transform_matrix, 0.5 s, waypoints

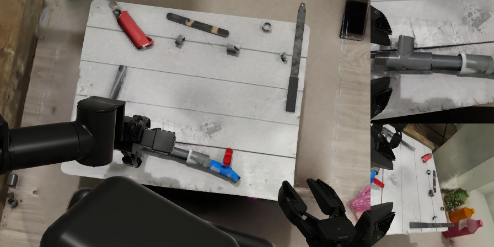R 262 -231 257, 67 53 -52, 33 -84 -43, 54. L 277 134 21, 2 -18 -98, -100 -4 -1, 52. Camera 148 -17 1330, 16 4 -99, 27 -96 0
right matrix: 0.666 0.327 0.670 0.262 -0.120 -0.840 0.529 -0.231 0.736 -0.433 -0.520 0.257; gripper: 0.054
left matrix: 0.038 -0.999 0.017 0.277 -0.983 -0.040 -0.179 0.134 0.180 -0.010 -0.984 0.021; gripper: 0.052

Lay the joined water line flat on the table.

right matrix: 0.666 0.327 0.670 0.262 -0.121 -0.839 0.530 -0.231 0.736 -0.434 -0.520 0.257; gripper: 0.055
left matrix: 0.039 -0.999 0.018 0.271 -0.983 -0.041 -0.179 0.189 0.179 -0.011 -0.984 0.101
